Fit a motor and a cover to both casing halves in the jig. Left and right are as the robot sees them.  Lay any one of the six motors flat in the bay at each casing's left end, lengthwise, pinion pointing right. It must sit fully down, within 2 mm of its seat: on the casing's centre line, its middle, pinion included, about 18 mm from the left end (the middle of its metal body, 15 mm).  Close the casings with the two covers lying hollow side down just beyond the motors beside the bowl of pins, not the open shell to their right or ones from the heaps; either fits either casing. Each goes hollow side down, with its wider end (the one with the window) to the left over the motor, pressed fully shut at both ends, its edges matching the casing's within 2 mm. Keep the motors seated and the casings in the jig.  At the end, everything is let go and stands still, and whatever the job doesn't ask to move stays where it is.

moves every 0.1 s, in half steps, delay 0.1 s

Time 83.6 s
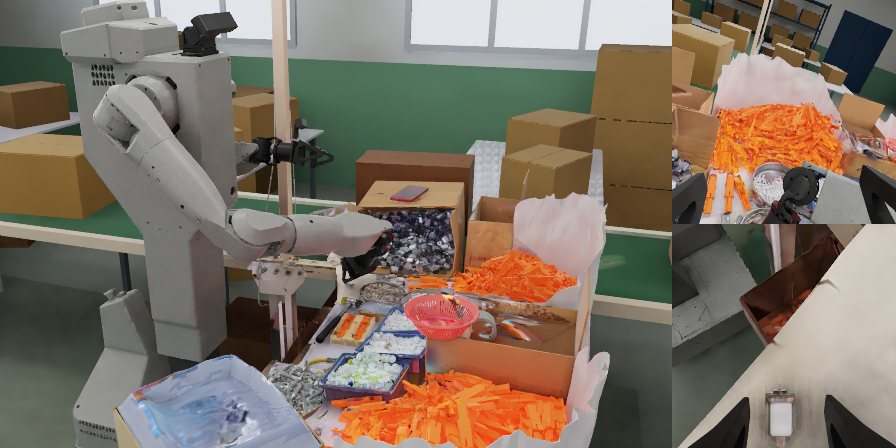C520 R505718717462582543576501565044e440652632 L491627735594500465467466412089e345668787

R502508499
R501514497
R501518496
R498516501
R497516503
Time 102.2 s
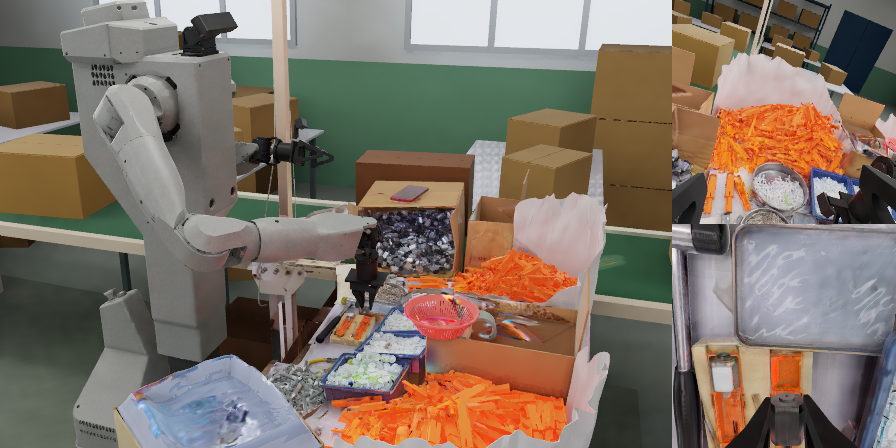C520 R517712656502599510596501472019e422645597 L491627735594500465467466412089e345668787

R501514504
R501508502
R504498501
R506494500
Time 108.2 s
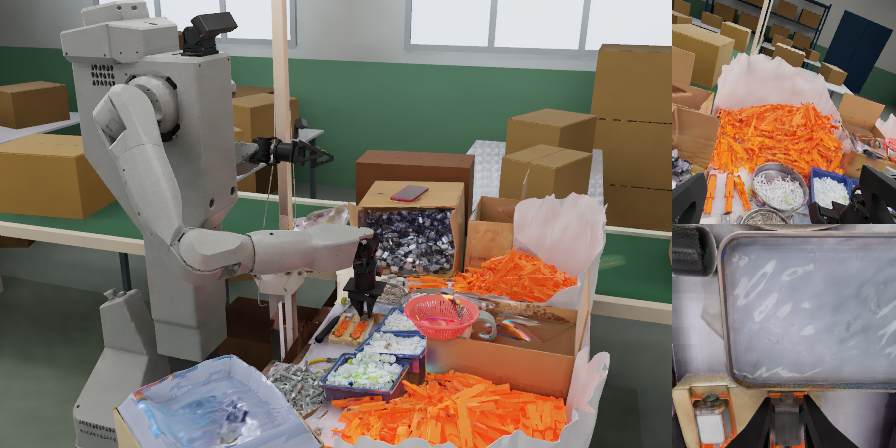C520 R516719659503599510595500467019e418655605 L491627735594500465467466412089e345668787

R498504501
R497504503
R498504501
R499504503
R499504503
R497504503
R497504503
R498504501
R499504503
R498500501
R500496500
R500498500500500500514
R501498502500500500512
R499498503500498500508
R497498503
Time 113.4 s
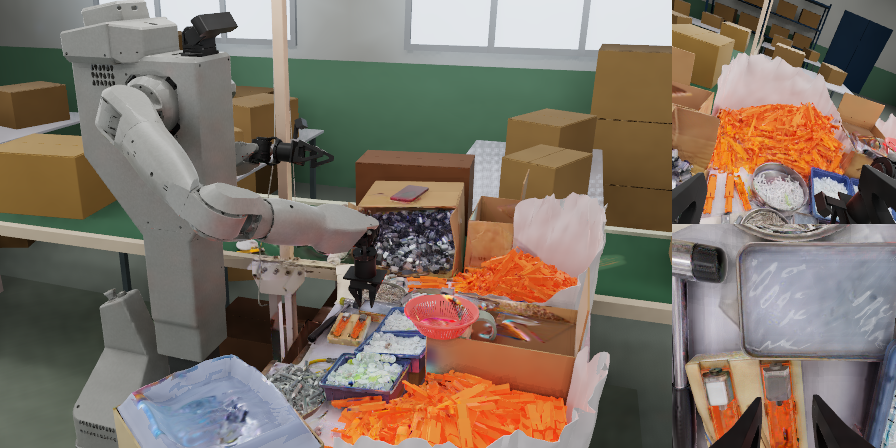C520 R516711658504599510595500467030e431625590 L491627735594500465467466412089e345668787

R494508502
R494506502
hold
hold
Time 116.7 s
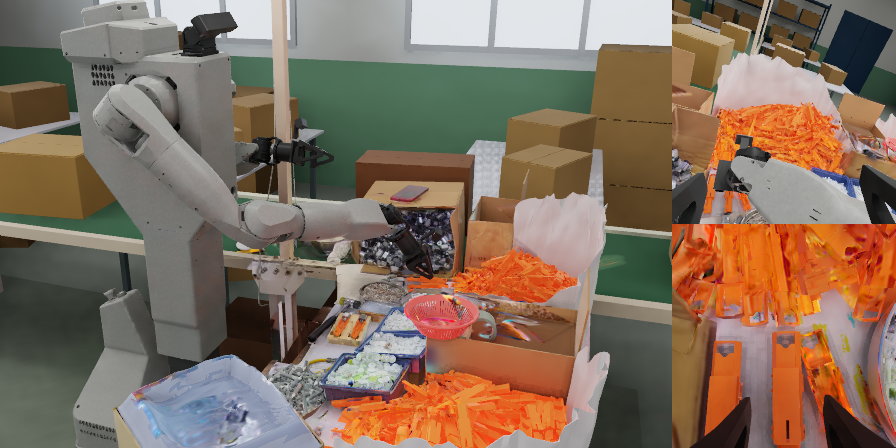C520 R567713713561579490483500401043e443655662 L491627735594500465467466412089e345668787

hold
R499508503
R498518505
R496524508500498500500
R495524510
R496520512
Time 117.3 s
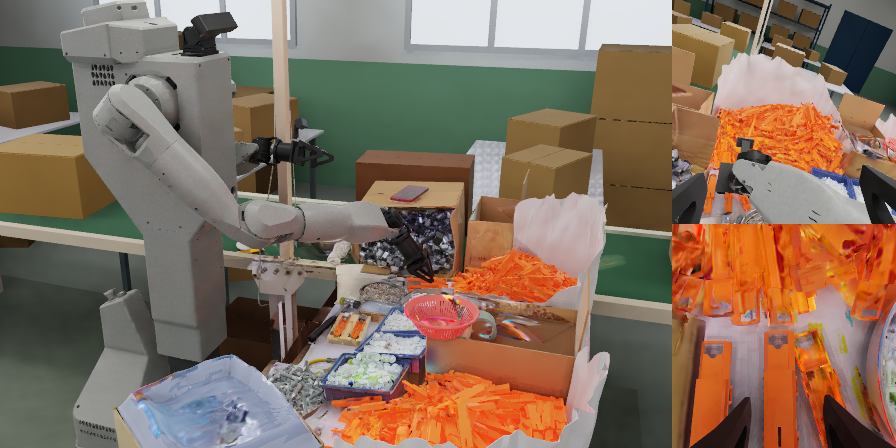C520 R567716712560579490484500401043e443655662 L491627735594500465467466412089e345668787

R496518512
R495520510
R495522510
R495516510
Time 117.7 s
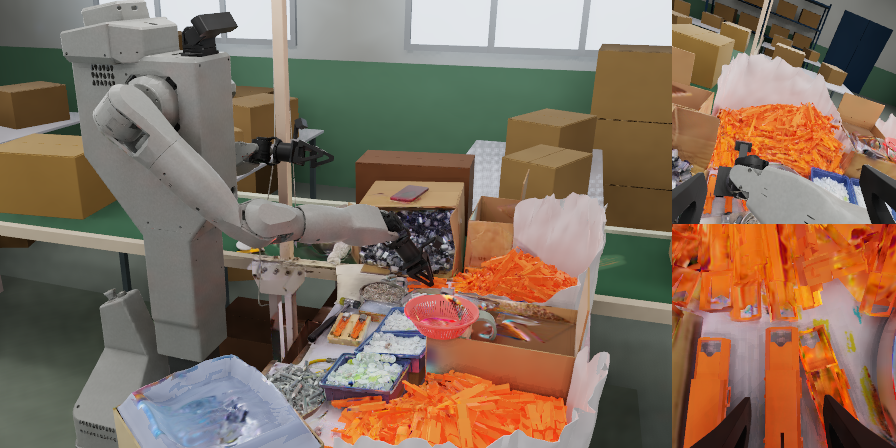C520 R568719712561579491484501401043e443655663 L491627735594500465467466412089e345668787

R495508510
R495504510
R495502510
R495502510
R496504508
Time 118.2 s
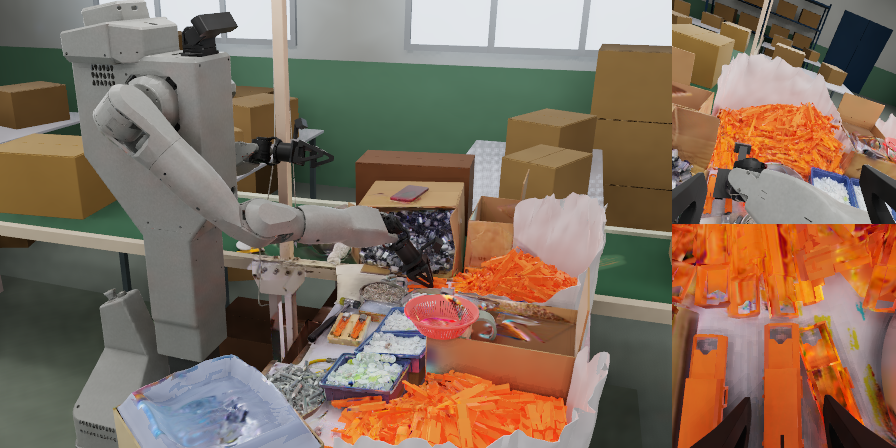C520 R567721712560579490484500401043e443655664 L491627735594500465467466412089e345668787

R498502505
hold
hold
hold
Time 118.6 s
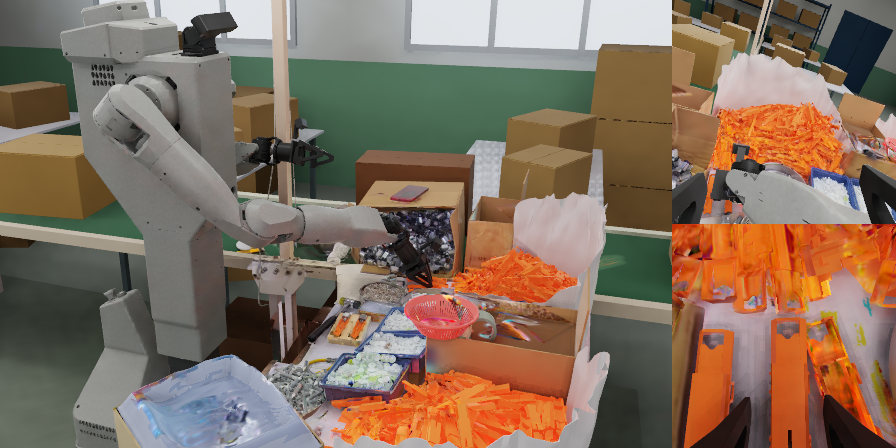C520 R567721714561579491484501401043e443656664 L491627735594500465467466412089e345668787

R499500498500500500495
R499500498500500500495
R499502498498500501490
R500500500500500500490
R500500500500500500490
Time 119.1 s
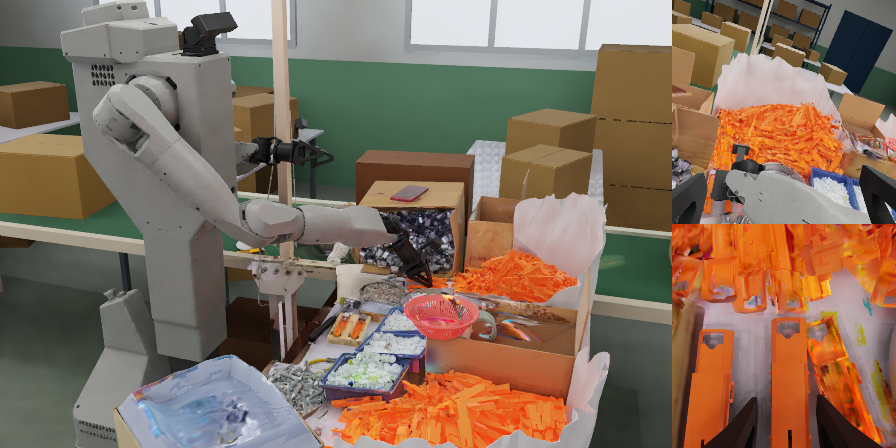C520 R567721714561579491484500401032e443656664 L491627735594500465467466412089e345668787

R500500500500500500490
R500500500500500500490
R502500499500500500490
R501500497500500500491
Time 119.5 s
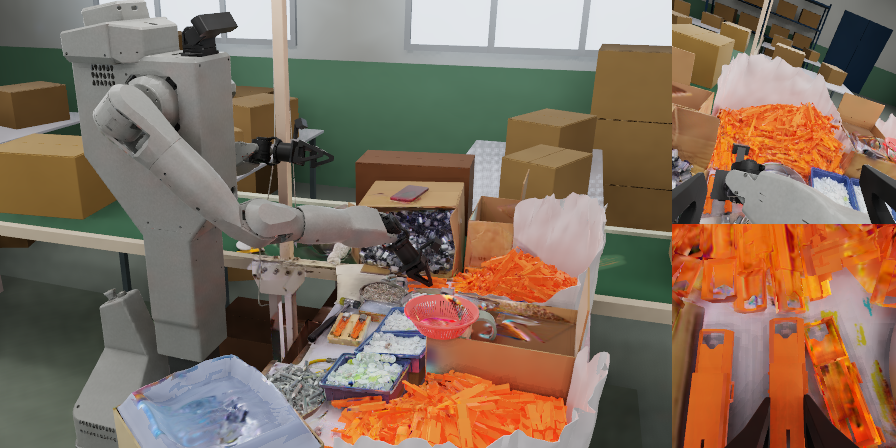C520 R567721714561579491484500401019e443656664 L491627735594500465467466412089e345668787

R500500500500500500495
R500500500500500500495
R500500500500500500495
R500500500500500500505
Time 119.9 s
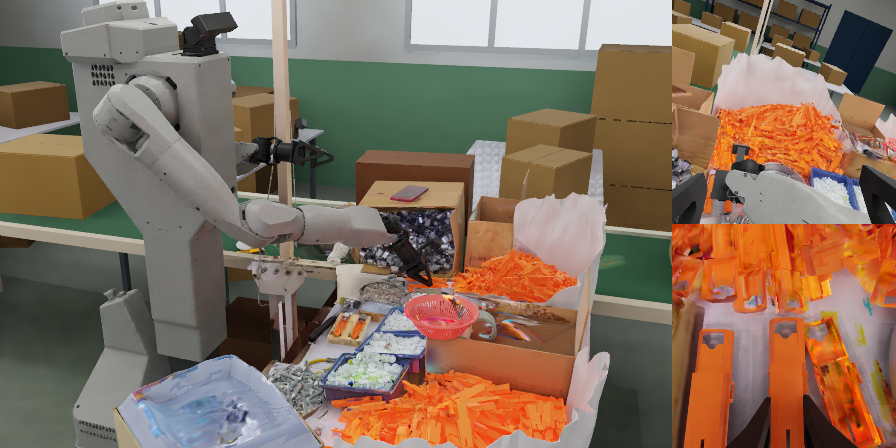C520 R567721714561579491484500401019e443656664 L491627735594500465467466412089e345668787

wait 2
R500476500
R500452500
R492422490501490497500
R484408472501484497500
R458436424501466497500
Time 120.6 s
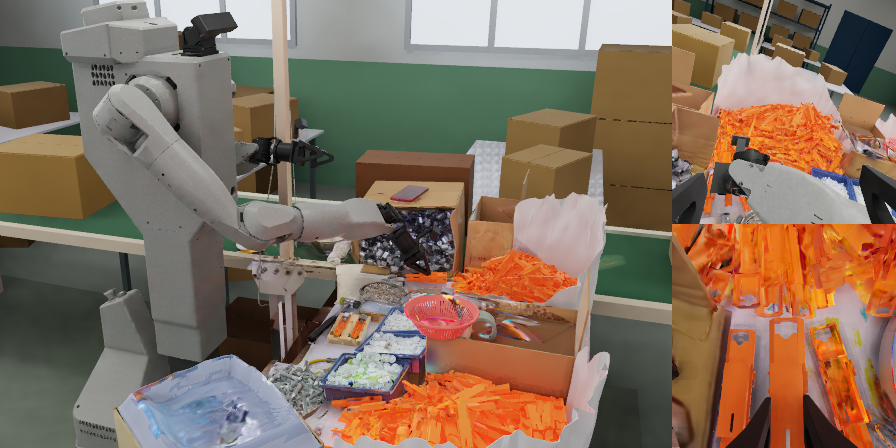C520 R565710716562579494490501401019e442656658 L491627735594500465467466412089e345668787

R439468390502450495500
R413490364503434497500e434474258
R389494346502420495500e423442228
R371490330503406497500e416406207
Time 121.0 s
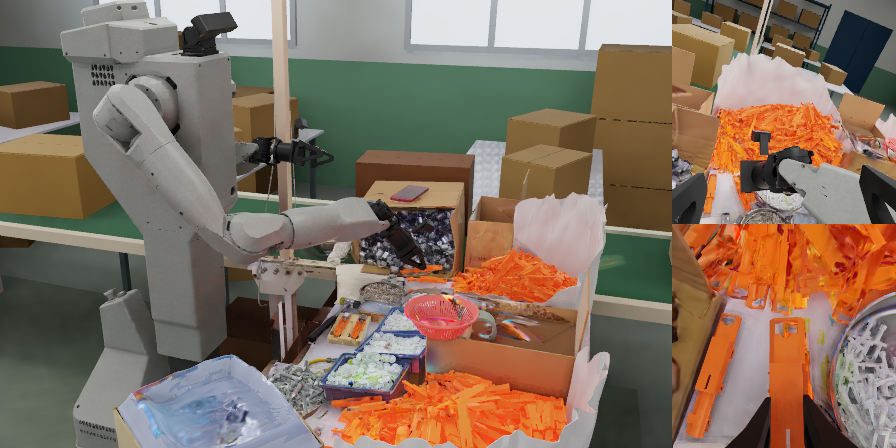C520 R559705706563577509509503400019e437656637 L491627735594500465467466412089e345668787

R355480310506394498500e409368195
R334478288503382503500e405338194
R312482266501372508500e397316203
R290486246497362516500e393306220
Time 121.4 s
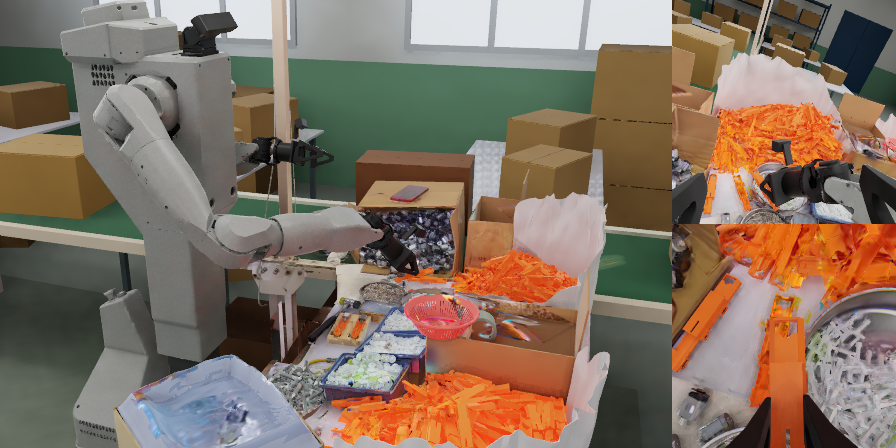C520 R552704695561574528537504407019e433649615 L491627735594500465467466412089e345668787

R273486229494356524500e391302244
R268482220487354528500e393312275
R265482213482356532500e394330306
R282494230479372531500e402366346
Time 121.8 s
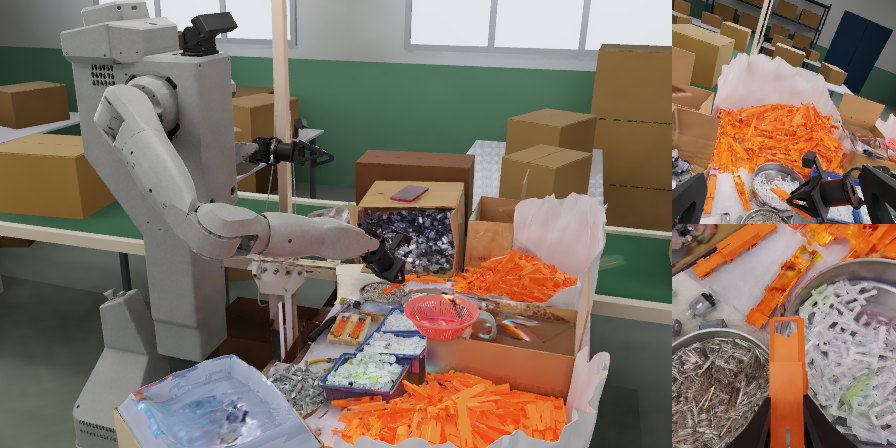C520 R539703680546574549570504428019e427636594 L491627735594500465467466412089e345668787

R299510255477386532500e411402381
R329524298480410528500e425440416
R368534341483436523500e441470447
R414534386485462516500e458494471
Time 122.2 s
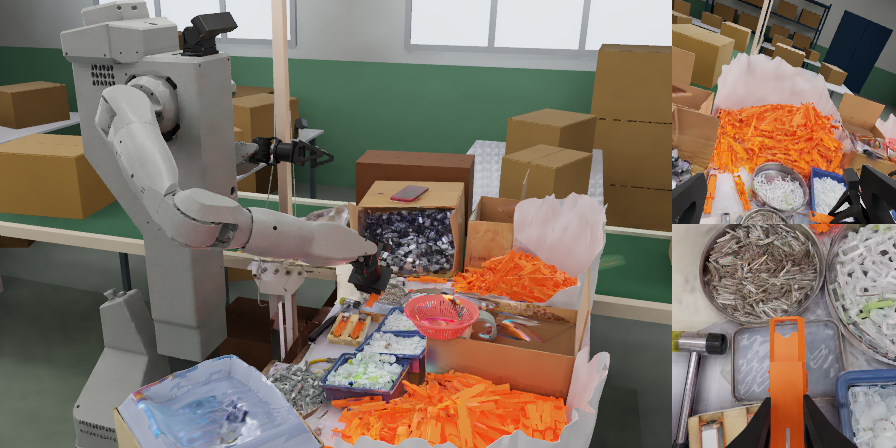C520 R520703658516580558593507465019e419625581 L491627735594500465467466412089e345668787

R465530438492488507500
R493520492
R497514516
R502512510
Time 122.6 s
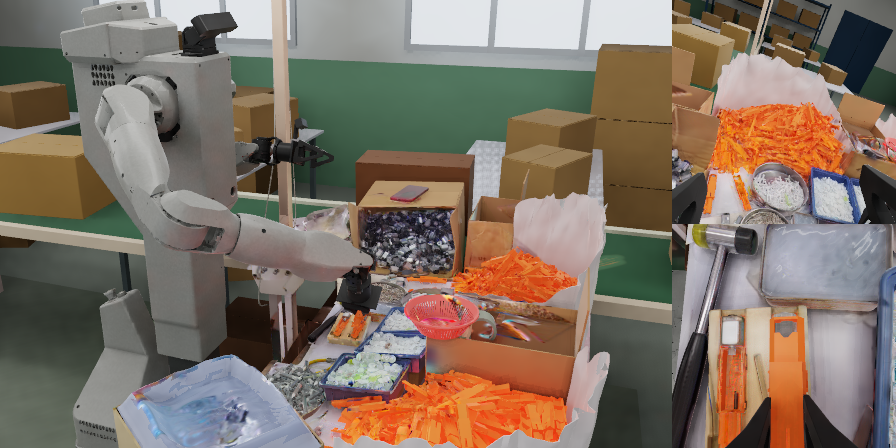C520 R512709645505584554596511475019e414625578 L491627735594500465467466412089e345668787

R501514504
R502510499e496518508
R501504502e496516506
R498504505
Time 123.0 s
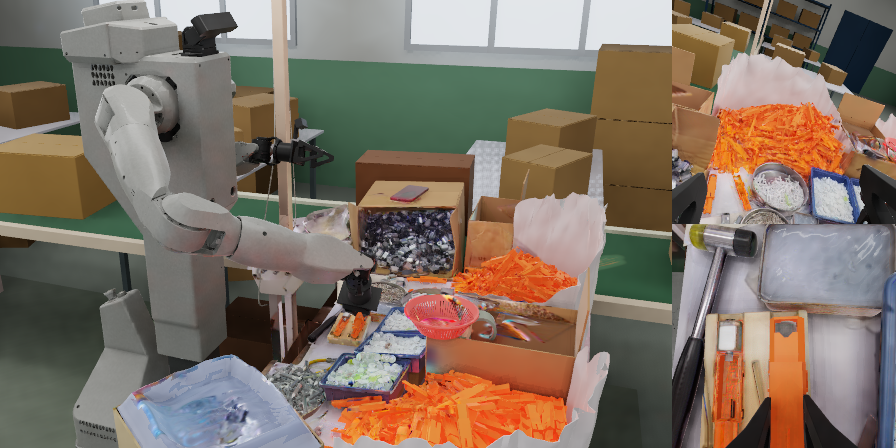C520 R512710646505583555596510475019e414627579 L491627735594500465467466412089e345668787

R497504503
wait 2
R499508504
R498514507
R498518507500498500500
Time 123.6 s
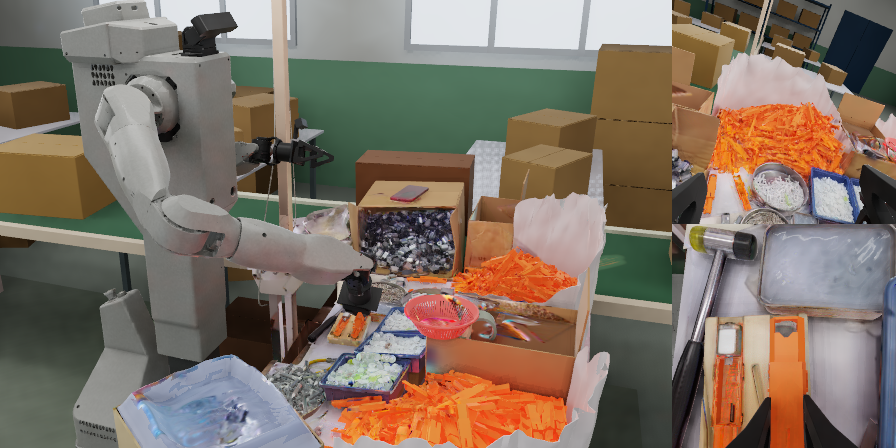C520 R512711647505583556596511475019e414628580 L491627735594500465467466412089e345668787

R498520507
R499520504
R498518505500498500500
R495516504
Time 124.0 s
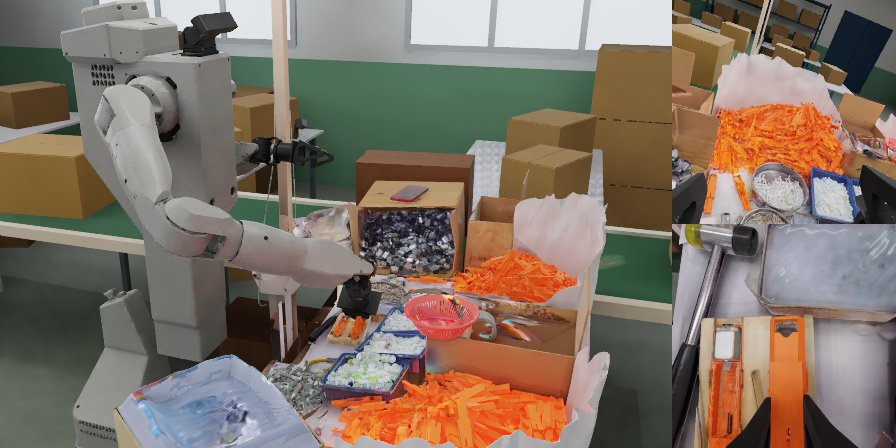C520 R512715648504583556596511476019e415630581 L491627735594500465467466412089e345668787

R492516503e493516505
R494514502e491516505
R492518501
R492520501
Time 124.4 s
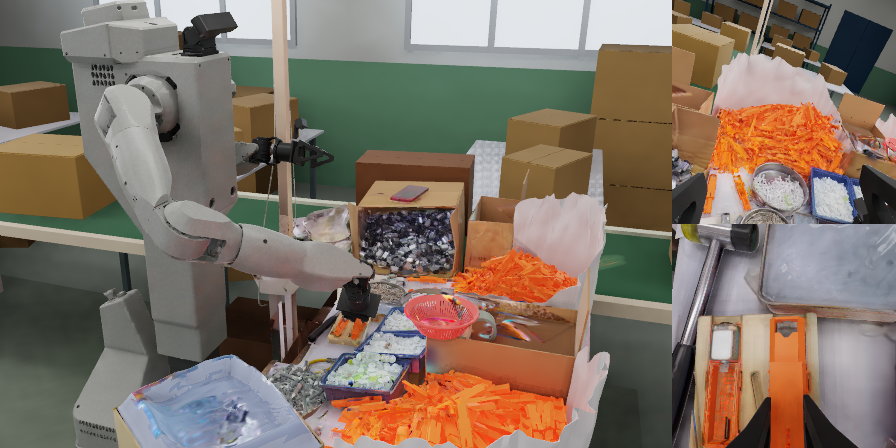C520 R511716648504583556597511476019e414632582 L491627735594500465467466412089e345668787

R492522501
R492520501
R492516503
R492512503
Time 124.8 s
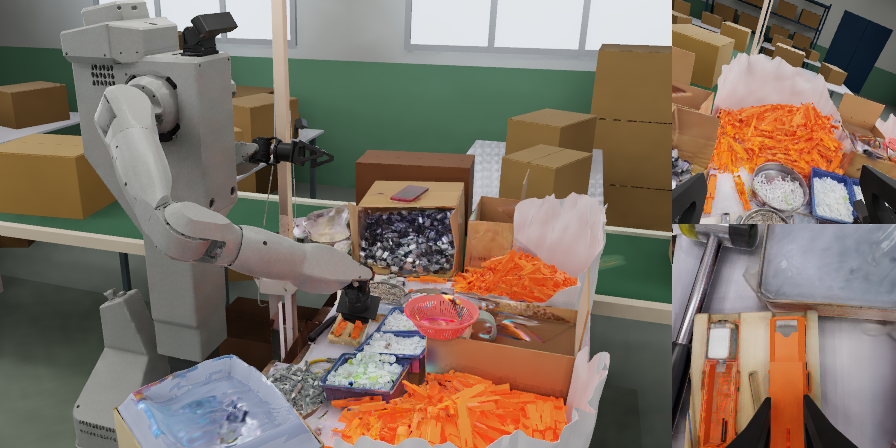C520 R511717648505582556597510477019e414632582 L491627735594500465467466412089e345668787

R492512501
R492512501
R492510503
R492510503
R492510503
R492510503
R492510503
R492510503
R492510503
R492510503
R494510502
R494506502
R496500501
R498496501
R500492500
R499494498498500501522
R501494497498500501522
R499494498500498500514
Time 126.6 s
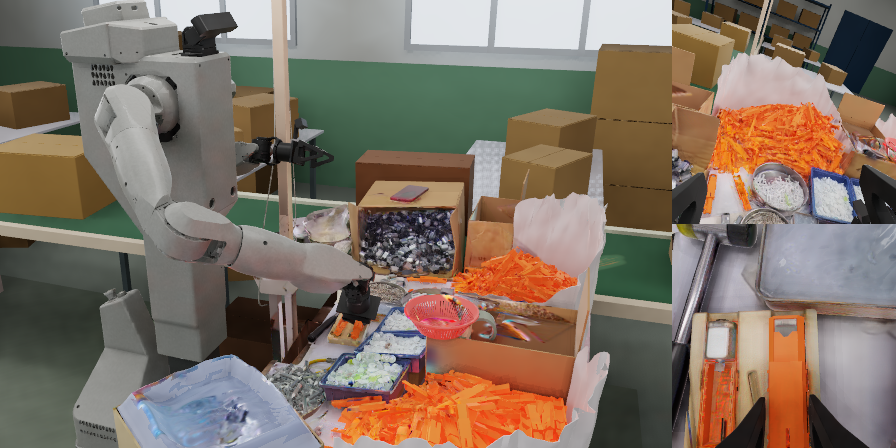C520 R511718648504583555596511476032e414633582 L491627735594500465467466412089e345668787

R506486500
R508488499
R508488497
R506488498
R505468502
R508448504500502500500
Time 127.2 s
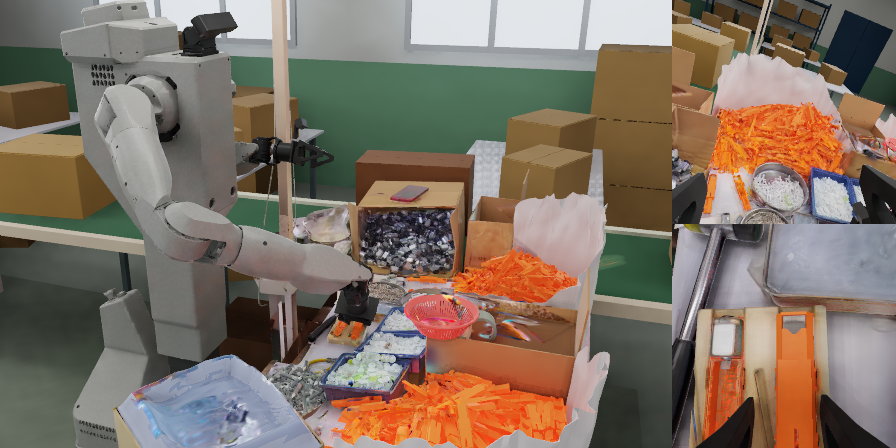C520 R510718649503583555597512477039e414632582 L491627735594500465467466412089e345668787

R531434527499520503500
R554430551497536503500
R567456584499546504500
R569480615501550508500
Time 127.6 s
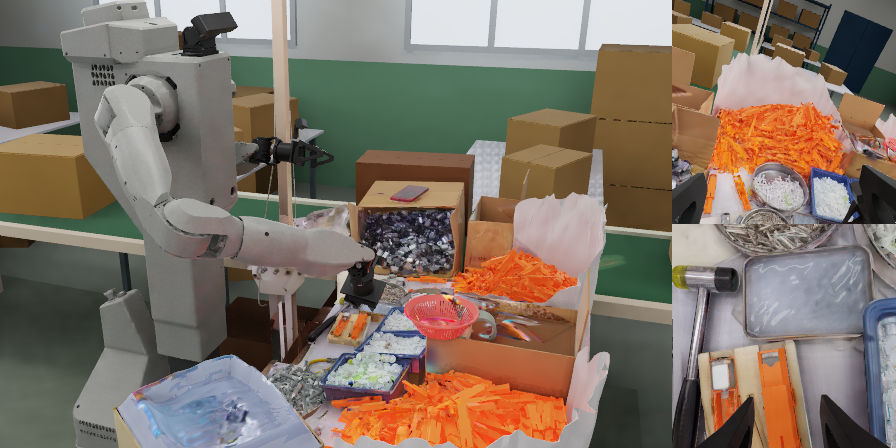C520 R518707654512585552590513459039e416632584 L491627735594500465467466412089e345668787

R565502628504552511500
R554514632507550512500
R554518625509552512500
R560514625509554512500e546556609
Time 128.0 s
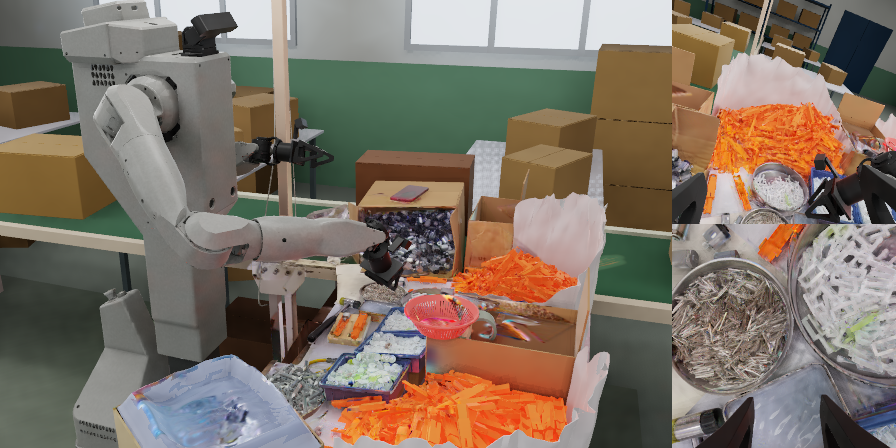C520 R534703675527585545568516428039e424644599 L491627735594500465467466412089e345668787

R567508627510558509500e552544615
R581496630509562507500e551550641
R592490639510570505500e549556672
R592496656515574505500e551550694
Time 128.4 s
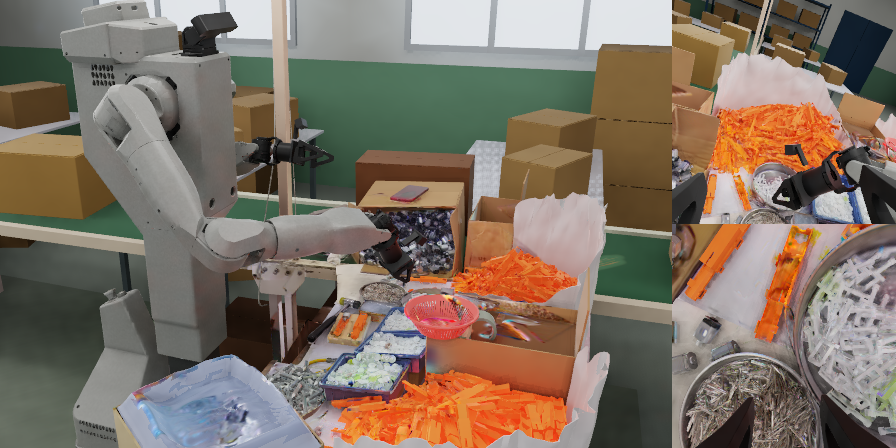C520 R546704691539584537541521411039e431652617 L491627735594500465467466412089e345668787

R589504670515578507500e552538711
R593506675518584508500e559518728
R589516664515582507500e558500719
R585526652515578507500e556484716
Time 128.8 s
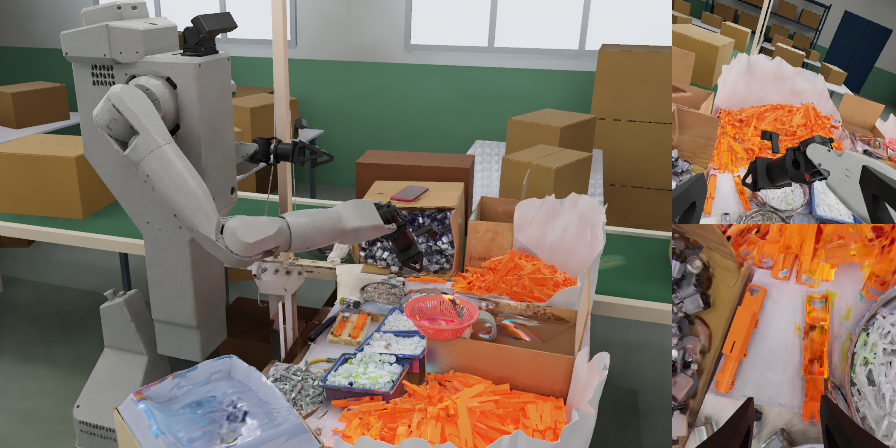C520 R558704708549582529514525404039e437657638 L491627735594500465467466412089e345668787

R559544623512562509500e544482675
R536560595509546507500e532482635
R516558569506530506500e521486593
R503544539502514506500e511490549
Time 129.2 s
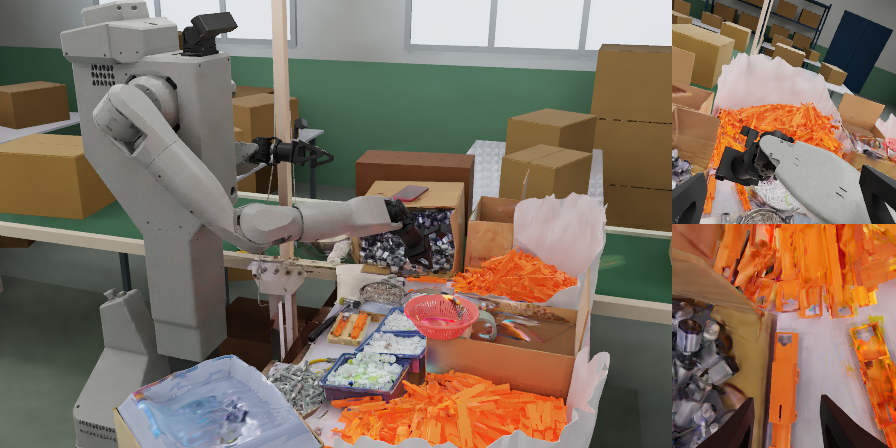C520 R567709722555581519487531406039e443656658 L491627735594500465467466412089e345668787

R499520509
R506502487
R508498487
R507498491
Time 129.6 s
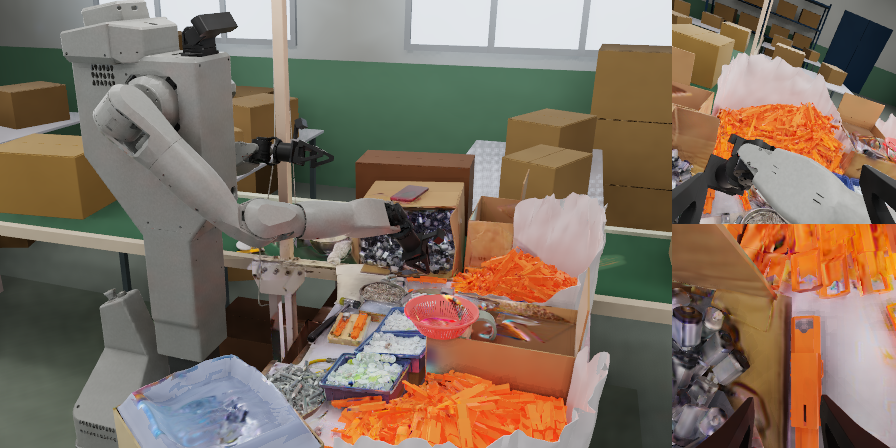C520 R566714727554583518484531406039e444655664 L491627735594500465467466412089e345668787

R504498492
R502498495
hold
hold
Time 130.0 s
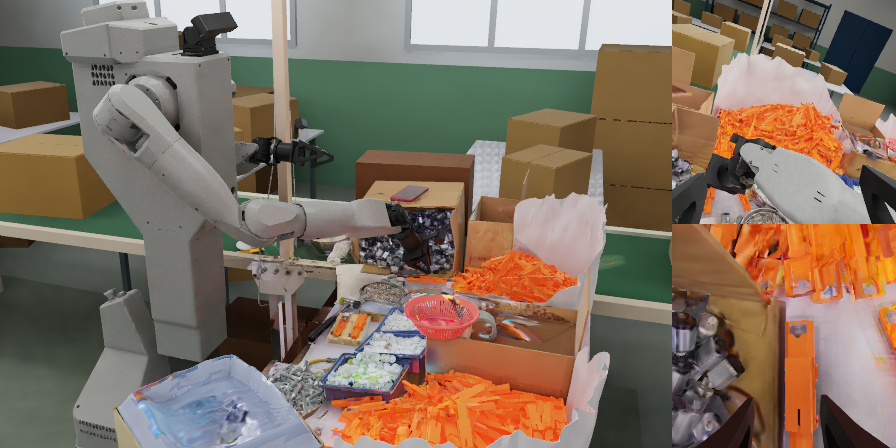C520 R567714726554583517483531406039e444655663 L491627735594500465467466412089e345668787

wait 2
R501512502
R501524504
R501530504
R499528509
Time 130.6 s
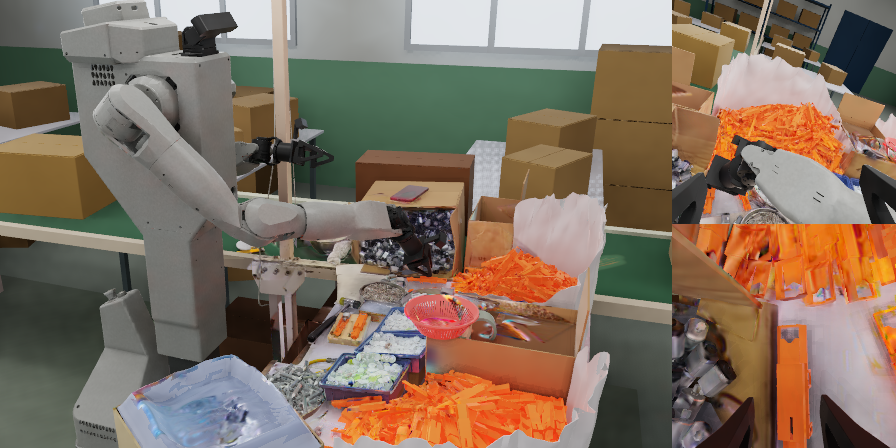C520 R568717724554583517482532407039e444654664 L491627735594500465467466412089e345668787

R498512511
R497502510e505496496
R498500507
R501498504
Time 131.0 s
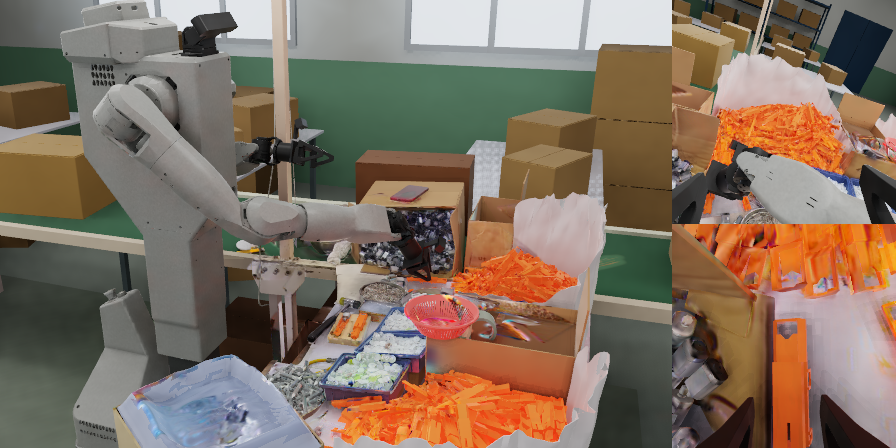C520 R567720726553583518483531407039e444654665 L491627735594500465467466412089e345668787

hold
hold
hold
hold
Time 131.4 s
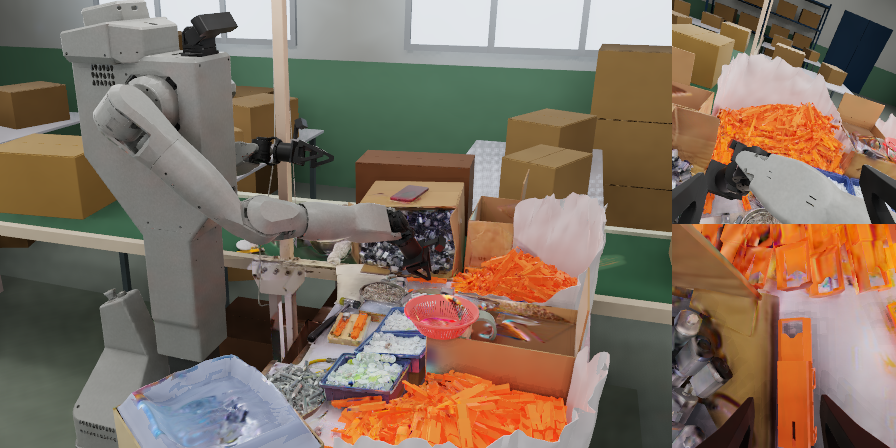C520 R567719726554583518483531407039e445654665 L491627735594500465467466412089e345668787

R498504501
R497508499
R497512499
R497516497
R497518497
R498516501
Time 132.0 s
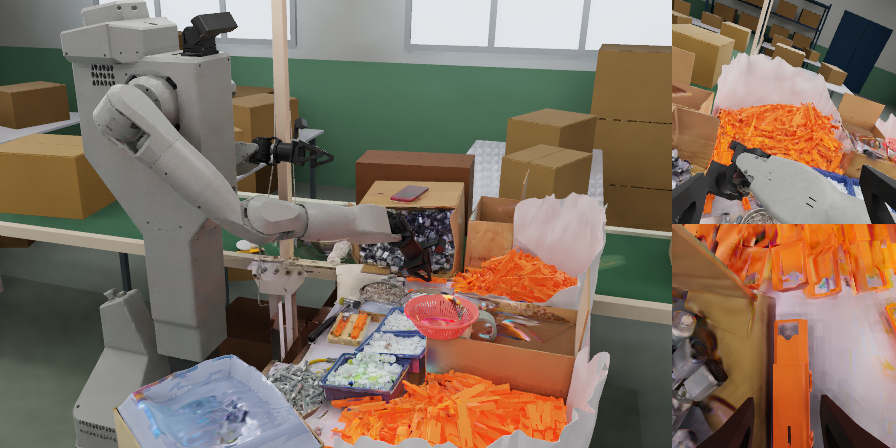C520 R568720725554582518483531407039e445653665 L491627735594500465467466412089e345668787

R498510501500500500495e506494494
R497504503500500500495e505494492
R499498503500498500490
R499500498500500500490
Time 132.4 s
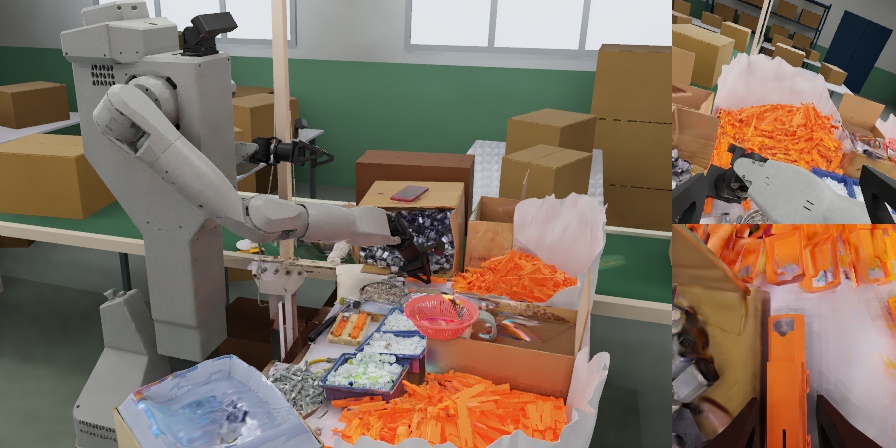C520 R567722725554582517483531406033e445653664 L491627735594500465467466412089e345668787

R499502498500500500490
R498504501501500502490
R498502501500500500490
R499500503500500500490
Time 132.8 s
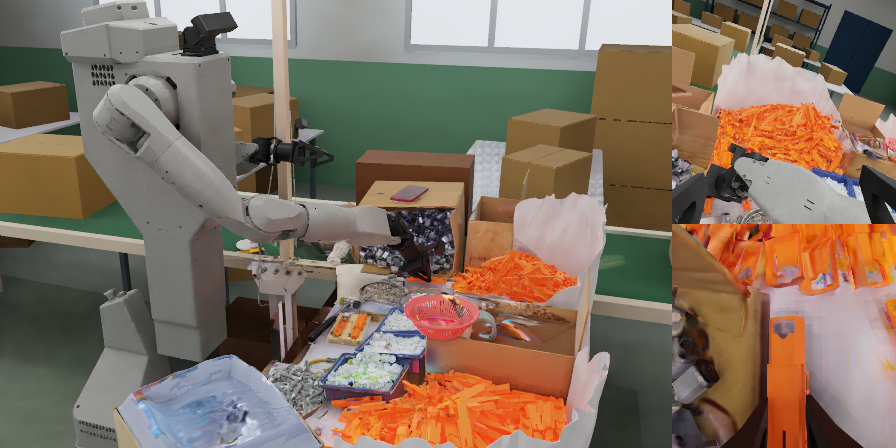C520 R567722725554582517483531406022e445653664 L491627735594500465467466412089e345668787

R500502500500500500495
R500502500500500500495
R498500501500500500495
R498500501500500500505
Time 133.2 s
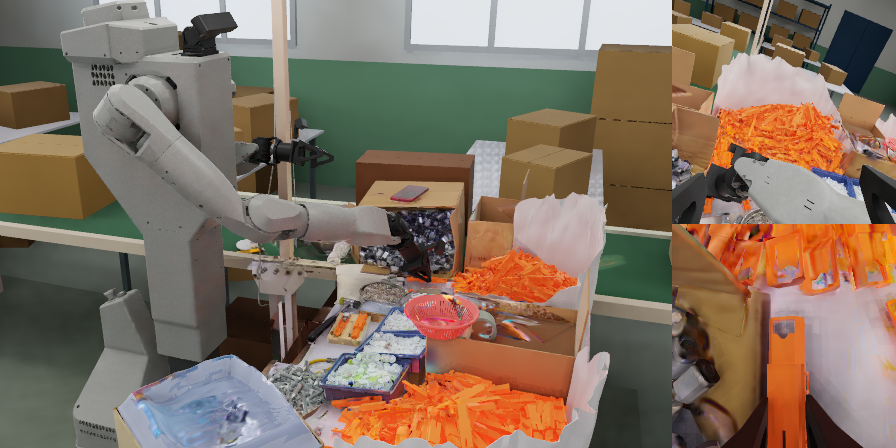C520 R567722725554582517483531406022e445653664 L491627735594500465467466412089e345668787

R500502500
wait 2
R500476500
R500452500
R490424489501492497500
R483406470501484496500
R457434426497468492500
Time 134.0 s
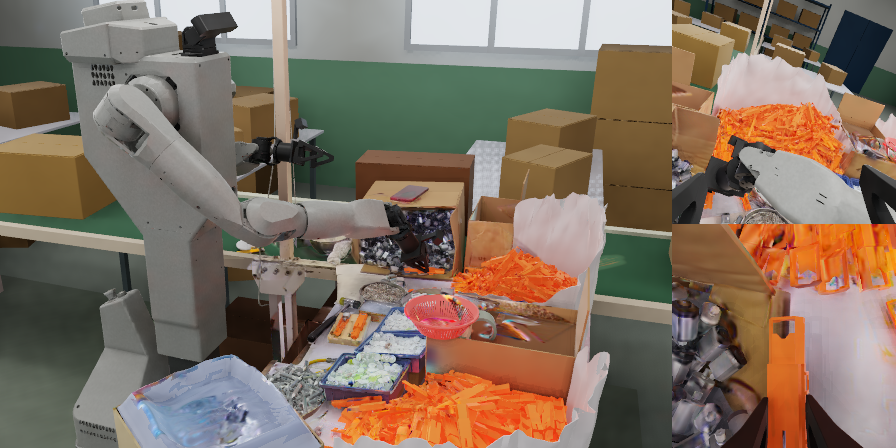C520 R564712727554582520488531406022e444654657 L491627735594500465467466412089e345668787

R437468391495456487500
R412494368495444485500e444484291
R388502355495432485500e434462271
R374496344496422482500e427434254
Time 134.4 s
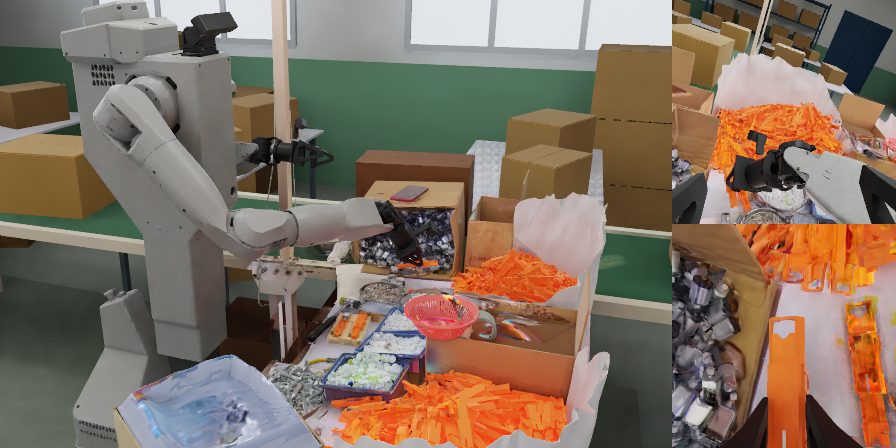C520 R557706716553579531508531405022e440654637 L491627735594500465467466412089e345668787

R363482326497412480500e421408244
R348482308499404479500e413384240
R329486291498398482500e403368244
R309492277497390491500e398358258
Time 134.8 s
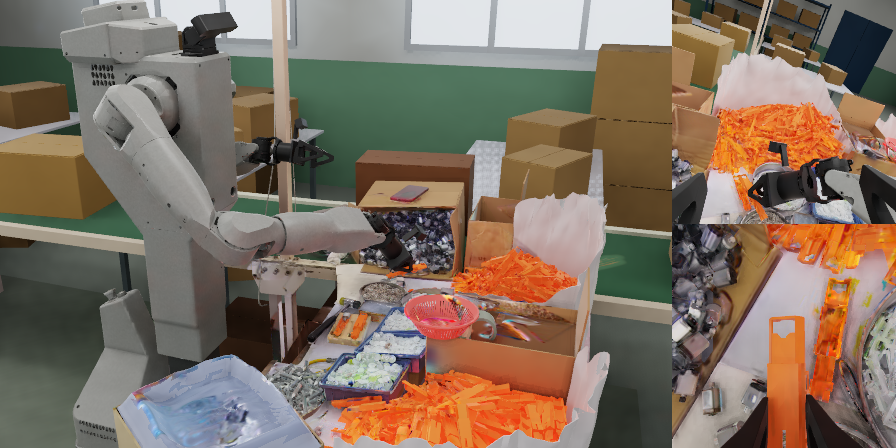C520 R548704703550574545536529412022e434648615 L491627735594500465467466412089e345668787

R295494266494384496500e396354276
R286490254489380506500e402350299
R281488245482378515500e409354324
R287488249474384522500e420366354
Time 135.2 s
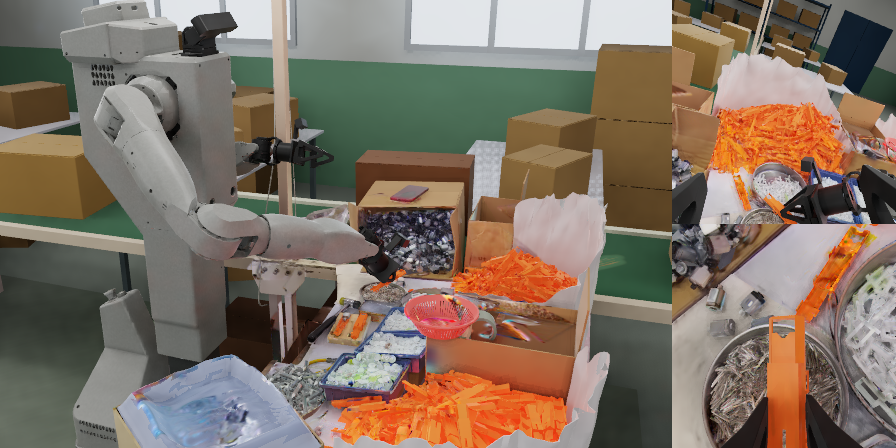C520 R532704686533572561568526431022e427636595 L491627735594500465467466412089e345668787

R299488260469390526500e430380383
R325500291468408524500e441412413
R357514322470426522500e452442438
R408522374476454515500e463480467
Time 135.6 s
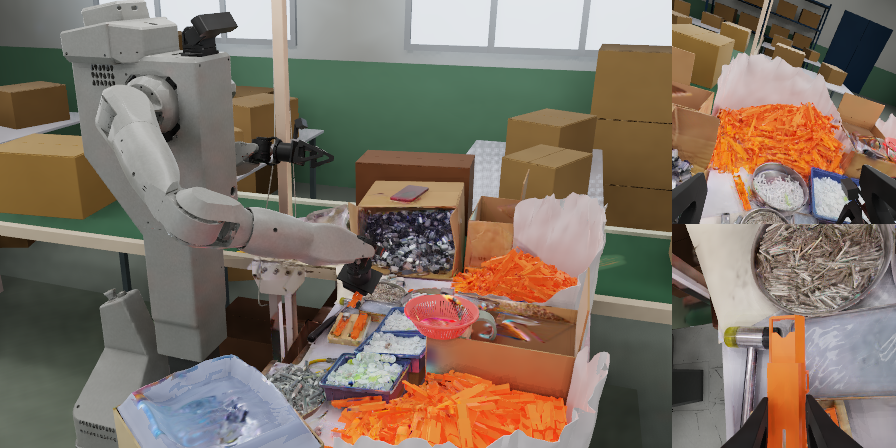C520 R509704662499580560590527466022e420625581 L491627735594500465467466412089e345668787

R460524431488482507500e475510490
R493522488
R495522510
R499520509
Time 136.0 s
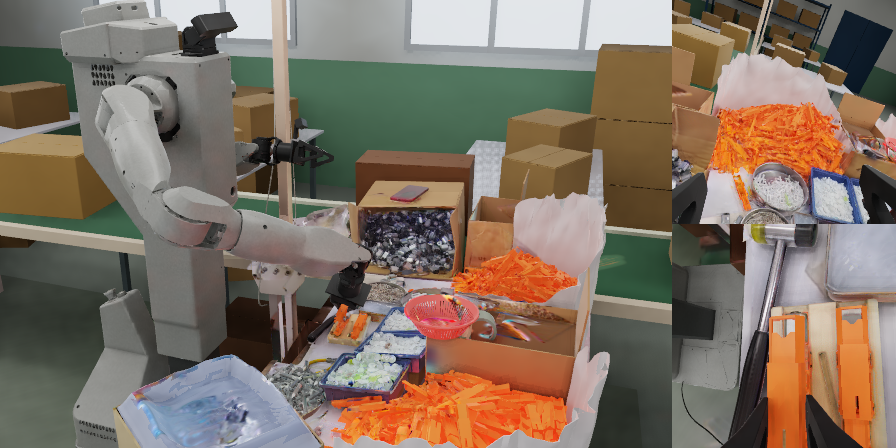C520 R501708649487584553593529476022e415624578 L491627735594500465467466412089e345668787

R501518504e494530513
R501520502e491532512
R495524504
R492518503
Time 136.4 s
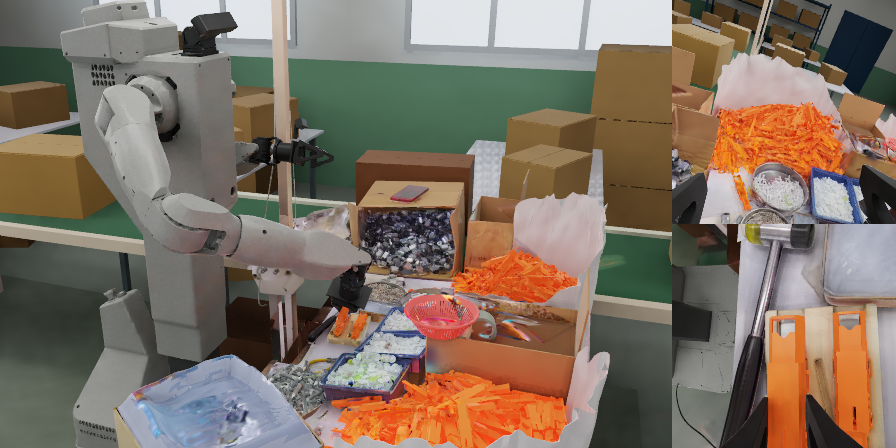C520 R501711649488584553593528476022e414627579 L491627735594500465467466412089e345668787

R499506503
hold
hold
R504508505
R505514507500498500500
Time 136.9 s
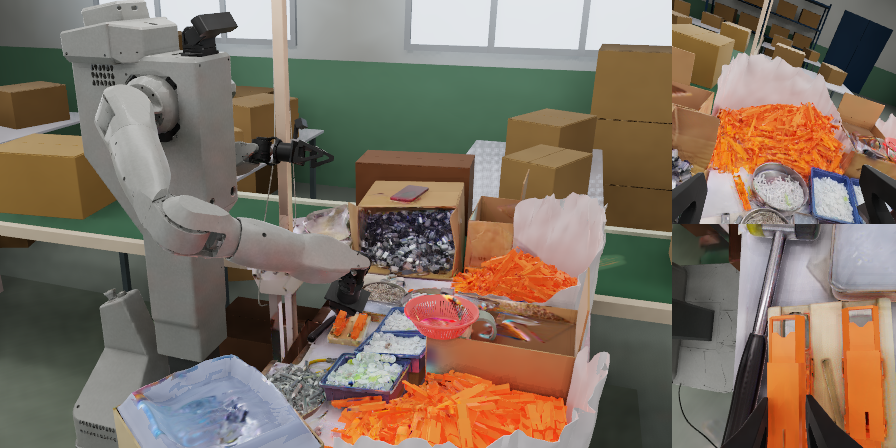C520 R500712649487584553593529476022e414628580 L491627735594500465467466412089e345668787

R502518510
R500520511500496500500
R495522508
R491520505e493522509
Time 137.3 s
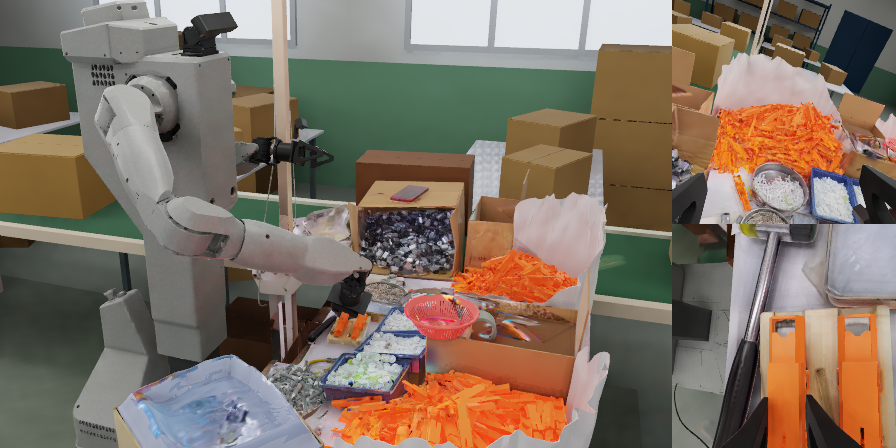C520 R501715651487584553593529478022e416630581 L491627735594500465467466412089e345668787

R491518503e488522507
R491520503
R492520503
R492524501
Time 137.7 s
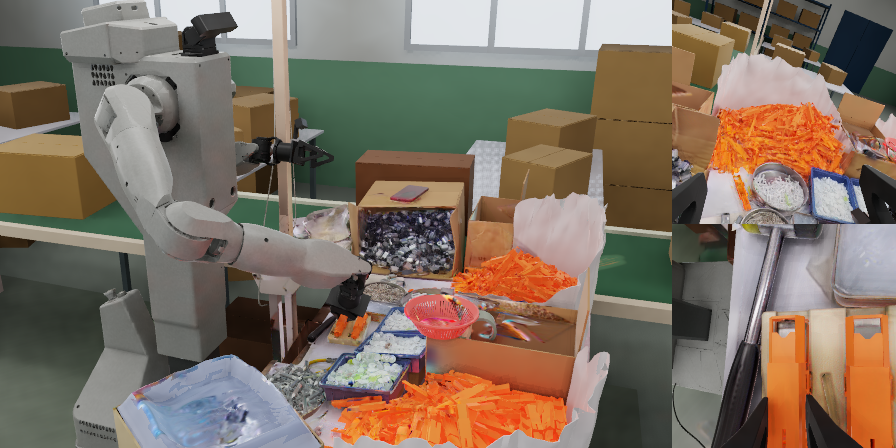C520 R501717651487584553593529479022e415632582 L491627735594500465467466412089e345668787

R492522501
R492520503
R492520503
R491520503
R490518502
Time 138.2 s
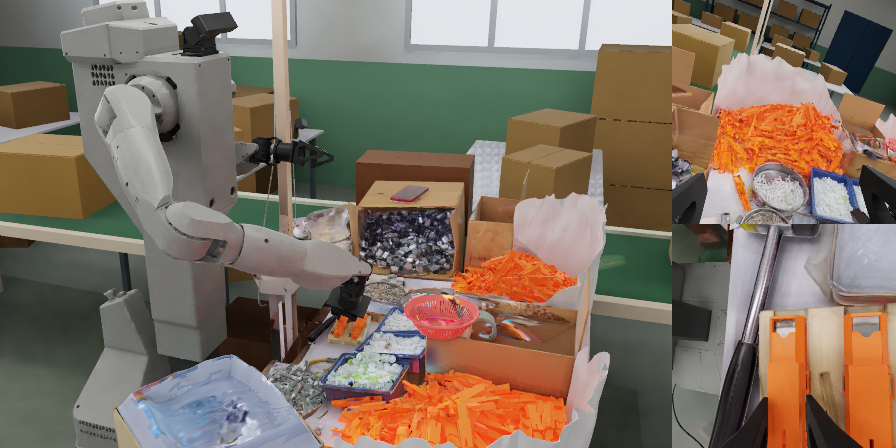C520 R501717651487583553593529478022e415633583 L491627735594500465467466412089e345668787

R492512501
R492512503
R492512503
R492512503
R492512503
R492512503
R492512501
R492512501
R492512503
R492512501
R494506500
R496500501
R496496501
R500492500
R499494498498500501518
R499494498498500501518
